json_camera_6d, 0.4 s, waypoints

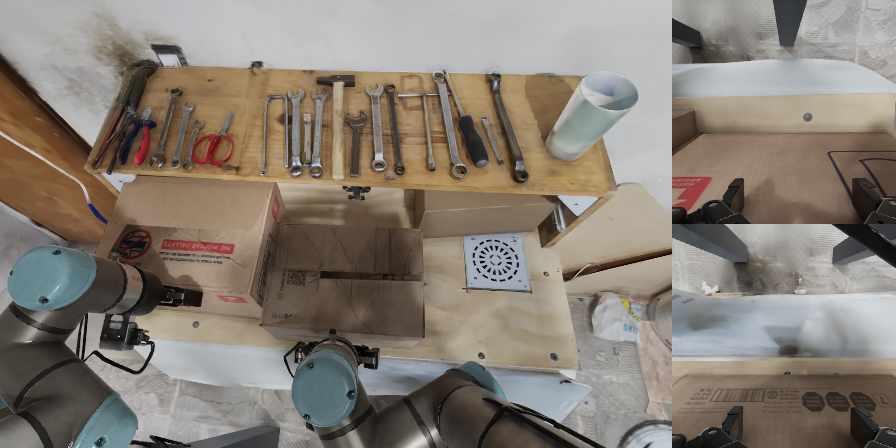R 6 243 720, 6 18 98, -100 -5 7, 88. L -314 146 721, 6 28 96, -99 -6 8, 87. Camera 886, -5 -44 -90
{"right": {"position": [0.006, 0.243, 0.720], "rotation": [-0.067, 0.982, -0.176, -0.996, -0.055, 0.074], "gripper": 0.088}, "left": {"position": [-0.314, 0.146, 0.721], "rotation": [-0.081, 0.959, -0.271, -0.995, -0.060, 0.082], "gripper": 0.087}}

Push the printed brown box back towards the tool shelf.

{"right": {"position": [0.006, 0.248, 0.731], "rotation": [-0.055, 0.983, -0.174, -0.996, -0.043, 0.074], "gripper": 0.088}, "left": {"position": [-0.315, 0.145, 0.722], "rotation": [-0.081, 0.958, -0.274, -0.995, -0.059, 0.085], "gripper": 0.087}}
